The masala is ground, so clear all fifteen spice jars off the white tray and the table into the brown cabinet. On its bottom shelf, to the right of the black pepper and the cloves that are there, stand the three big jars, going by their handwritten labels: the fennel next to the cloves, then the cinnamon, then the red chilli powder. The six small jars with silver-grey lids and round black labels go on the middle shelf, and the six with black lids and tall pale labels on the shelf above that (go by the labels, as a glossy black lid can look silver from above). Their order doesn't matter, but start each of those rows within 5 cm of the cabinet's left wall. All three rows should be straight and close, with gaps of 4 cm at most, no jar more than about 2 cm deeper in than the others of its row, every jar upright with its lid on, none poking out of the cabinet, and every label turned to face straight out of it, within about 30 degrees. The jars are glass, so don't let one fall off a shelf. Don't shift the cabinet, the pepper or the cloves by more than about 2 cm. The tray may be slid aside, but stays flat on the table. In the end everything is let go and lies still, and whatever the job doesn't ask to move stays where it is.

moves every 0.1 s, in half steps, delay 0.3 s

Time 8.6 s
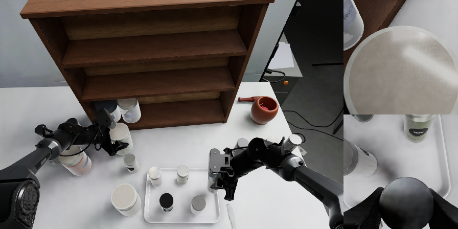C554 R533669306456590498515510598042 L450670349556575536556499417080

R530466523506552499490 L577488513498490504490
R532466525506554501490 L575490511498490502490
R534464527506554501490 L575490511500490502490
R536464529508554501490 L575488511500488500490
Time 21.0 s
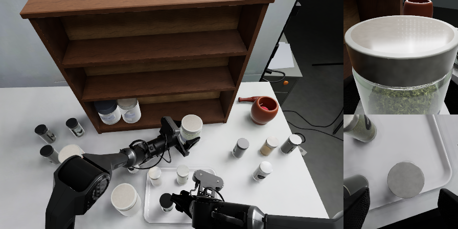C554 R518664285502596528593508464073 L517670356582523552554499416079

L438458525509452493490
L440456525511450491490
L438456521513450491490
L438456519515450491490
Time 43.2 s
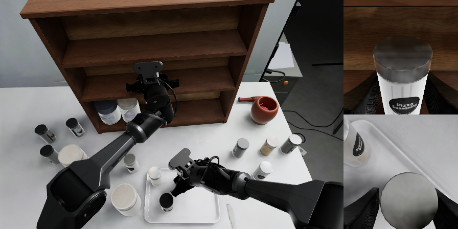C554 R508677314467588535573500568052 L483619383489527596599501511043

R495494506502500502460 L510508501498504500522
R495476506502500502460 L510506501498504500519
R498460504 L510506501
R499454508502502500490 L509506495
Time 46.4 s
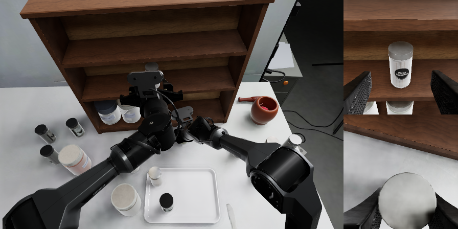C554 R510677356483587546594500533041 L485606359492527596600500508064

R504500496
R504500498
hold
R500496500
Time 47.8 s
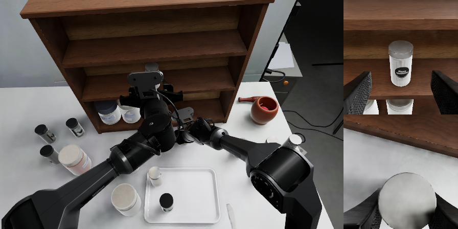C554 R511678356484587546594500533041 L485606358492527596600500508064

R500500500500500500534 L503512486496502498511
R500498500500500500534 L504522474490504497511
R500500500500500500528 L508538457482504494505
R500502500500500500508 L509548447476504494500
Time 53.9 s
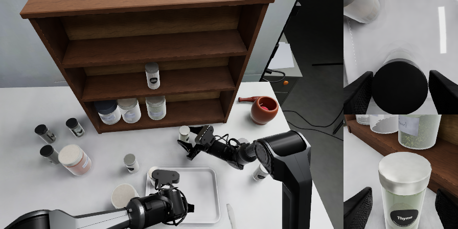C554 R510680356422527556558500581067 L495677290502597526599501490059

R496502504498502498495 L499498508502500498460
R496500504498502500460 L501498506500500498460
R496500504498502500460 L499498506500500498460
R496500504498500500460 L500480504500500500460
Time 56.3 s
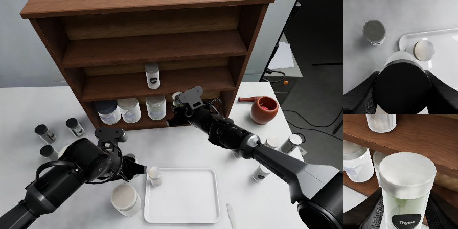C554 R505636361456548576587502549041 L466642307519592533598485485043

R498430520526544506490 L419516505497500506490
R502442522526542506490 L423520505499500506490
R504454524522534504490 L425522505499500506490
R506462527518526502490 L425524505499500506490
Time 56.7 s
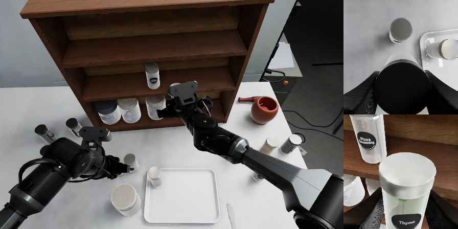C554 R502625362473540587596501529041 L453644309514594532599489487043

R506472521512514499490 L427526504499498506490
R507480513508508499490 L428528502499498506490
R505484507506504499490 L430532498500498504490
R506484505506502499490 L430534498500498504490
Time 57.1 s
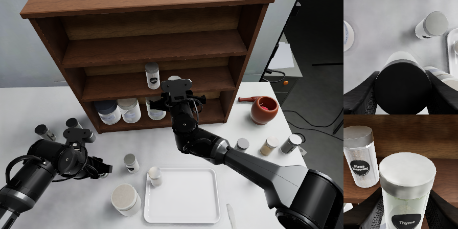C554 R501620366488532594599502512041 L440648309510595530599493489043

R506484505506502499490 L430536496500496504490
R506484505506502499490 L430538494500496504490
R504486504 L432544492498496504490
R502490502 L435546490496496504490
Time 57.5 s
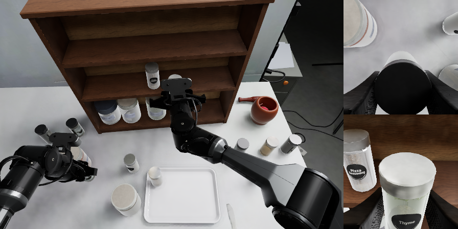C554 R502620366490531594599502510041 L428653309506596528600496491043

R502494502 L439550489498496504490
L443550489498496504490
L461538492
L472536496
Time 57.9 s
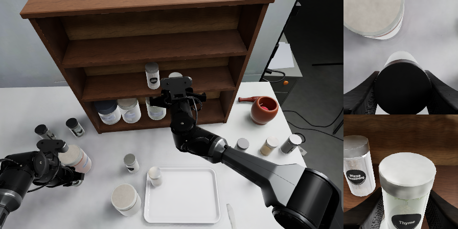C554 R502618367490529595600501510041 L415661307502596526600499495043

L478536496500498500490
L480534496
L490532497
L496528500
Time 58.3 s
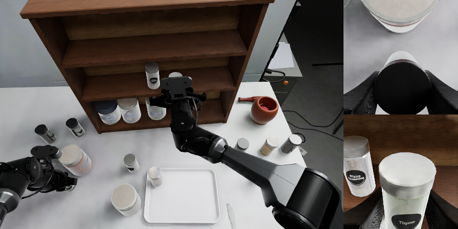C554 R502618367490529595600501510041 L407668305500597525600500497043

L500526502
L502520502
L502518502
L502518502
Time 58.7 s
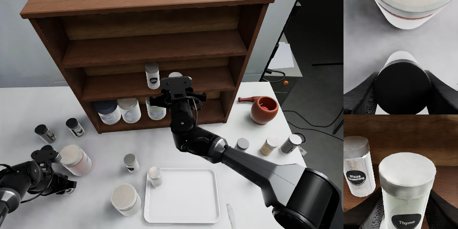C554 R502618367490529595600501510041 L405673304500597525600500497043

L504520500
L504518500
L504512500
L504506500
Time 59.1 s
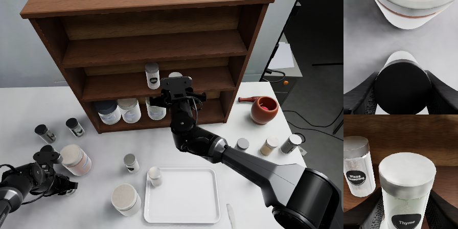C554 R502618367490529595600501510041 L405676304500597525600500497043

L504504500
L504504500
hold
hold
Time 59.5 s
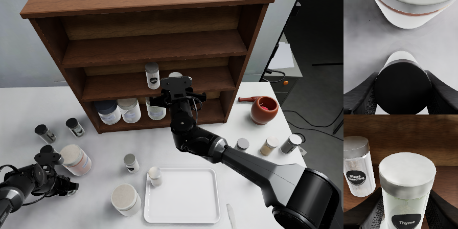C554 R502618367490529595600501510041 L405677304500597525600500497043

hold
hold
R500500518 L500500500500500500533
R499498536 L500498500500498500533
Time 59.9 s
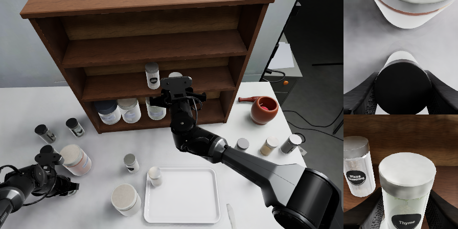C554 R502618367490529595600501510041 L405678304501597525600500498043

R500500550 L500498500500500500527
R501504554 L500498500500500500508
R497508554
R496510550
R495510536
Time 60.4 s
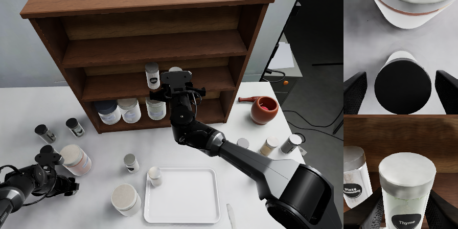C554 R502617373491528596600502509041 L405678304501597525600500498073

R494510528
R494510524
R494508524
R496512522
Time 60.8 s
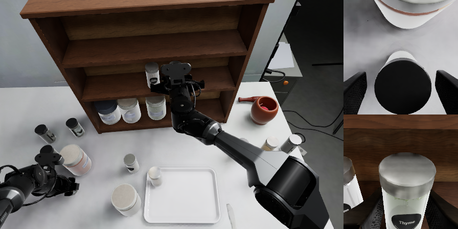C554 R502618380492528596600501508041 L405678304501597525600500498074

R496514518500498500490
R497518514
R497518510
R497512508
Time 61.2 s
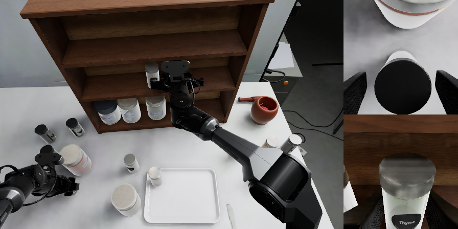C554 R502619384492528596600501508041 L405678304501597525600500498074

R498510504
R498508502
R498508502498498500524
R498510502498498500524
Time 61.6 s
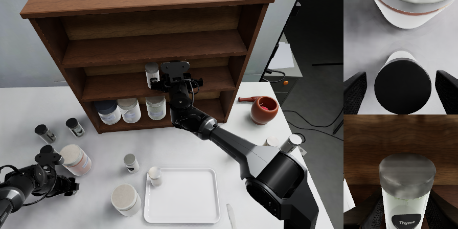C554 R502620385492528596600501508041 L405678304501597525600500498074

R498510502498498500520
R500510502
R500508502
R500508500
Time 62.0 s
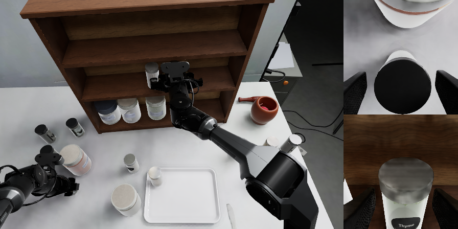C554 R502620385492527596600501508061 L405678304501597525600500498074

R500508500
R500508500
R500508500
R500506500
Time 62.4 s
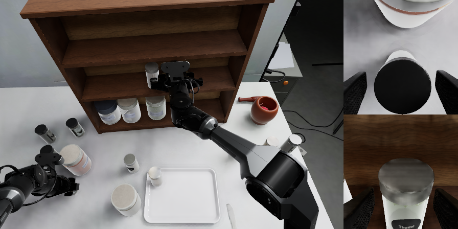C554 R502621385491527596600501509063 L405678304501597525600500498074

R500504498
hold
hold
hold
hold
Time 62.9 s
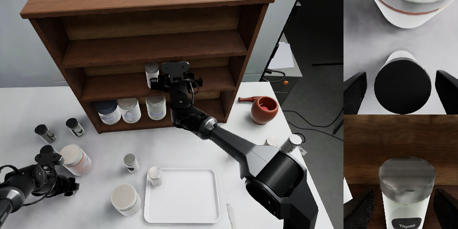C554 R501621385491528596600501509063 L405678304501597525600500498074

hold
R501498492 L498486496502500502500
R501498486 L499470492504500502500
R500494476 L499452486508500503500
R499484468 L499442484510500505500
R500474458 L496430482514496505500
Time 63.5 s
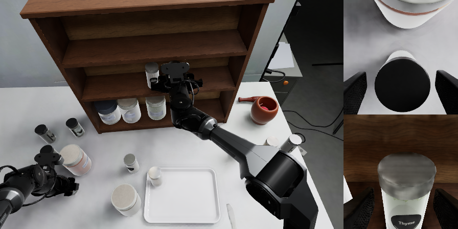C554 R502623385492529595600501509063 L406676304500597526600500498074

R502472452 L494422481516492505500
R505474462 L493440485512492503500
R507476463 L491440487514488503500
R508476459 L487434485518482502500
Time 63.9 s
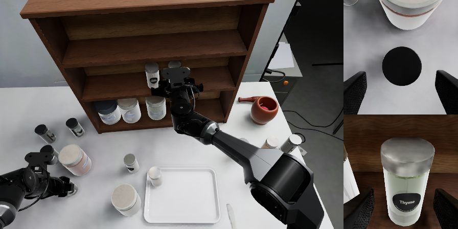C554 R502624380490530595600501510063 L405666302497594533600503499074

R509478463 L489438489516480501500
R507478468 L489434487518478502500
R506478474 L487428485520476502500
R508480479 L485432483520478504500
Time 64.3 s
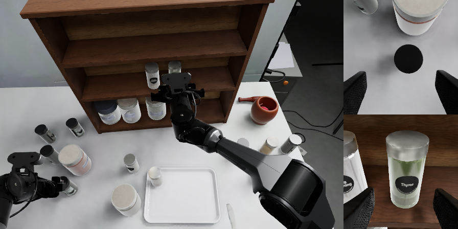C554 R502623375490530595600501510063 L404656300493592540600506505074

R502482482504500498500 L485430483520480504500
R499484486502498498500 L486426481522480506500
R497484490 L486426481520480506500
R482494482498492498500 L486422481522478504500
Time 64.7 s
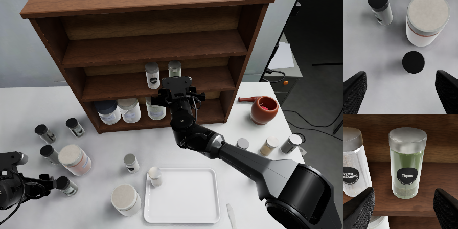C554 R502622370490530595600501510063 L402643297485585550598506519074

R464502475494486497500 L484420480522476504500
R456506472494484497500 L483428482522478506500
R447510467492480497511 L485426483522478506500
R441512467490478497511 L482422480524478506500
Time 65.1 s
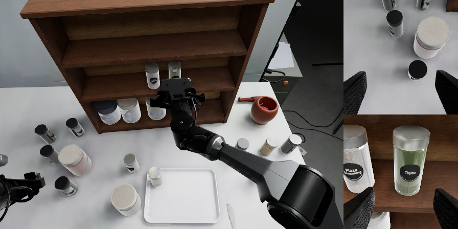C554 R501623369489531594599501512063 L400630294477578558595506530074

R450510471492480497505 L483436482518480506500
R443508469490478497500 L485440483518482506500
R433510464490474497500 L487440483520482504500
R424512457488470497500 L487444483518484506500
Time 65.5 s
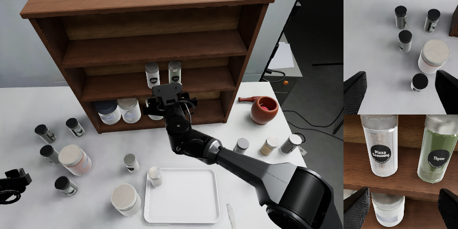C554 R493626364480537591598500522073 L398617292468569565591503542074

R416512450488468499500 L489448485516484503500
R416506448490468501500 L495468491510490501500
R418502447490468503500 L494484495506494501500
R421496443490466503500 L494496497
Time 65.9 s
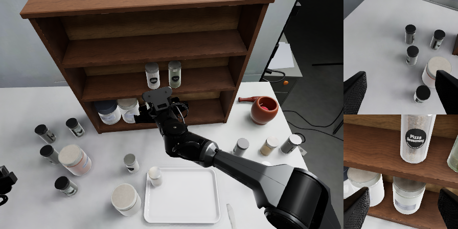C554 R484629358470544585594500534073 L397607289459561568586501550074

R421492441491466505500 L494498499
R421488441491466505500
R421484439493468507500
R423482437493468509500
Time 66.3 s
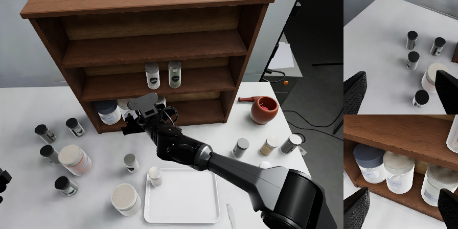C554 R473631349456550575587504549073 L396604287457558569585499553074

R423480435495468512500
R423480435497468514500
R423480437497470514500
R423480437499470516500
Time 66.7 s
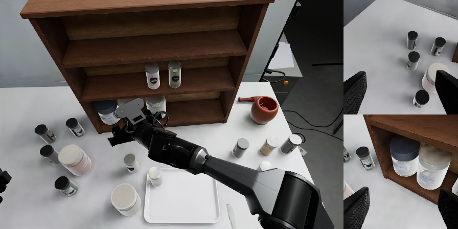C554 R462631340443552563578510562073 L396604287457558569585500553074

R423480437498472518500
R423480437500472520500
R423480439502474520500
R423482441504476520500
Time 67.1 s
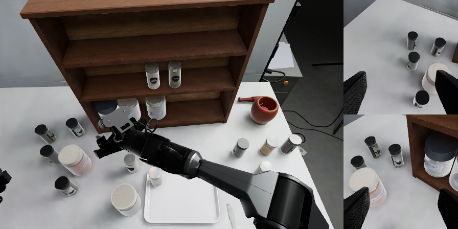C554 R451630330430550551566517573073 L396604287457558569585500553074

R421484441504478522500
R421488443506482525500
R423490445506484525500
R424496449508488525500
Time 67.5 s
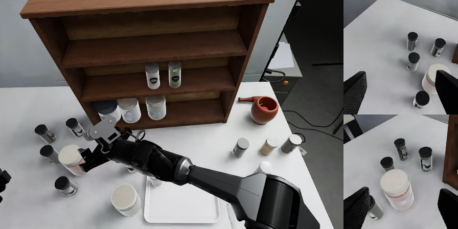C554 R439630320420545540554523581073 L396604288457558569585500553074

R426500451510492525500
R428510455512496525500
R431518458512500523500
R439528464514506521500
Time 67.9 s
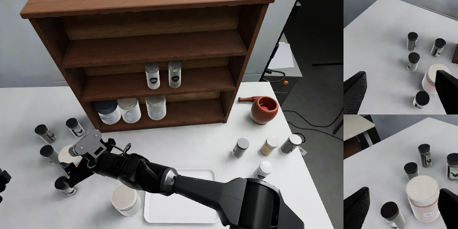C554 R428633312413535534544527586073 L396604288457558569585500553074

R445534469516510520500
R454542474519514516500
R462548477519516512500
R474552480521520510500
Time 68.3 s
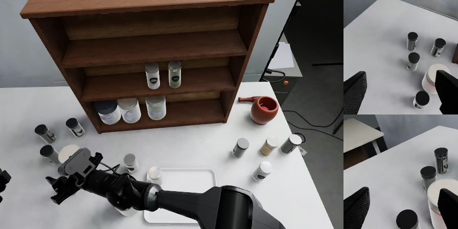C554 R417640305410525535542527587073 L396604288457558569585500553074

R482554482521520508500
R489558485522522506500
R495556486522522504500
R499532492516516503500
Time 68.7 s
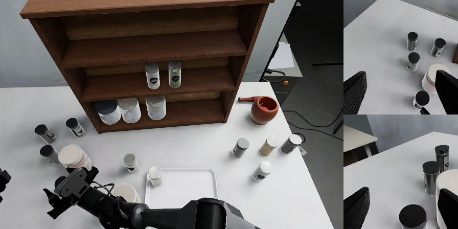C554 R412652301412518545548520585073 L396604288457558569585500553074

R503524492514514501500
R501518490514512501500
R503520494514514501500
R503516494512510501500
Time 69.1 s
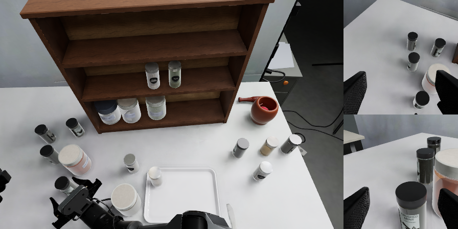C554 R412664298417514554556512582073 L396604288457558569585500553074

R503512494510508503500
R501506494510506503500
R499502494510506503500
R499502494508506503500
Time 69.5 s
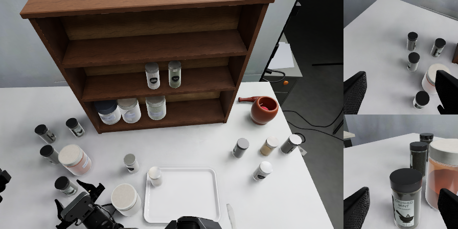C554 R413670298421512560561506579073 L396604288457558569585500553074

R499502494508506503500
R499498494506504503500
R498498496506504503500
R496496498506504503500
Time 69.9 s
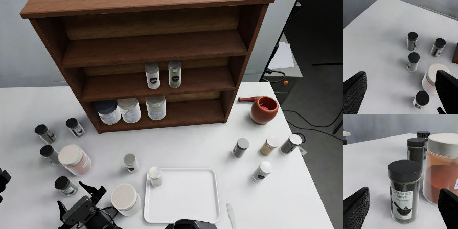C554 R414673298423510563564503577073 L396604288457558569585500553074

R496492498506502503500
R496488496
R494486495
R494486495
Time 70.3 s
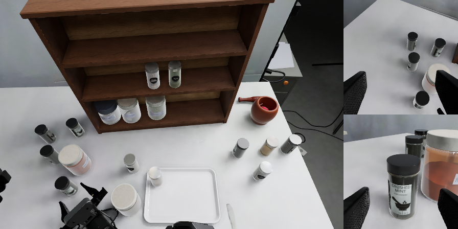C554 R414675298424510565565501576073 L396604288457558569585500553074

R494486495
R496488496
R498492498
R500496498
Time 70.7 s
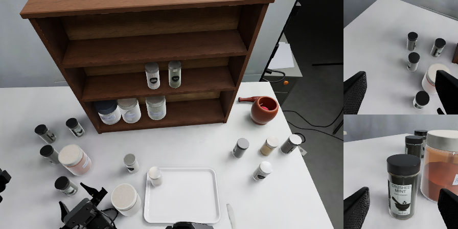C554 R414675298425509565565501576073 L396604288457558569585500553074

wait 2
R485508513
R474518526
R476520522
R479526528
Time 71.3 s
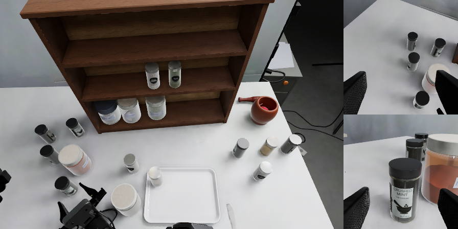C554 R413674297425507565565501576073 L396604288457558569585500553074

R479526532
R479524528
R482520524
R484518521
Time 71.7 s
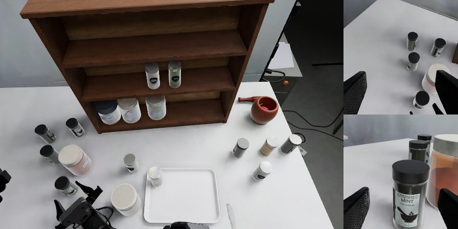C554 R409675299424505565565500576073 L396604288457558569585500553074

R484516519
R491514515
R491512515
R491512515
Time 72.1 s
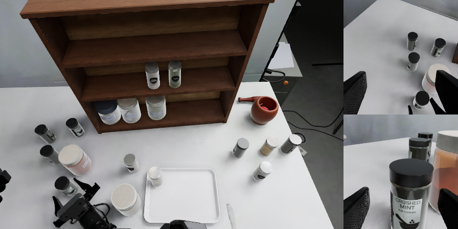C554 R405677303424505565565501576073 L396604288457558569585500553074

R493512513
R493512513496498498487
R493512513496498498487
R495510512496498498488
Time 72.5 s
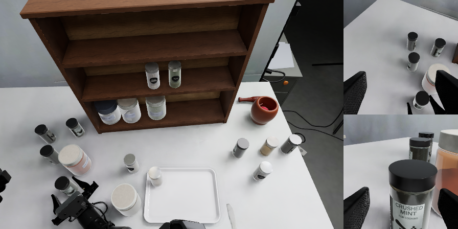C554 R404678304424506565565500576073 L396604288457558569585500553074

R497510510496500498494
R499510508496500498492
R499510506498500498494
R499508506498498498460
